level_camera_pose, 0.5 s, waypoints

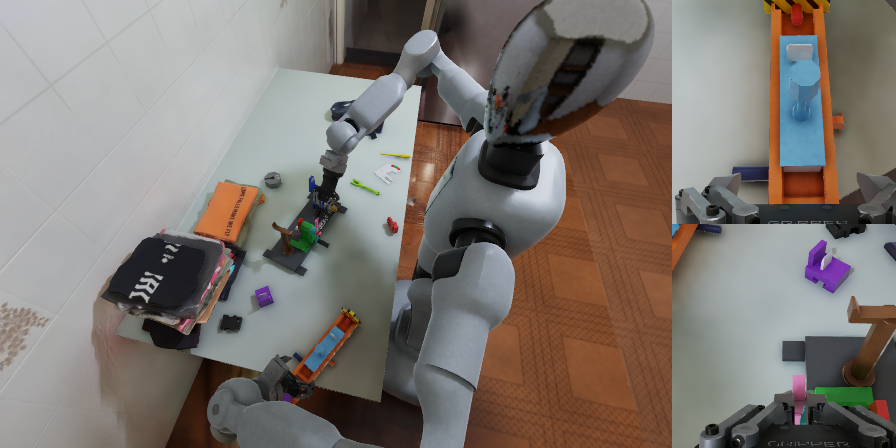R -64 878 613, -30 79 -53, -88 -1 48, 9. L -94 959 163, 33 86 39, 76 0 -65, 89. Camera 1041, 0 82 57, 100 0 0
R484720403470579447412499548009 L477740291533586539576500435089

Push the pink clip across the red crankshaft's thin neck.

R484722403471579446413501549000 L476740291533586539576500436090
